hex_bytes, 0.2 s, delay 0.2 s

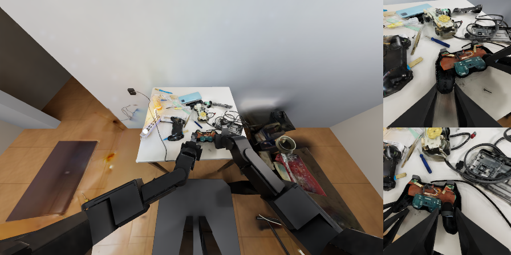R 134 547 243, -27 83 49, 96 19 22, 34. L 13 558 219, 24 64 73, 95 0 -32, 32. Base. Camera 582, -1 87 50, 100 1 0

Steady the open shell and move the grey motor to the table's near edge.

805806811804816808B67800800800800800800BA9800800800
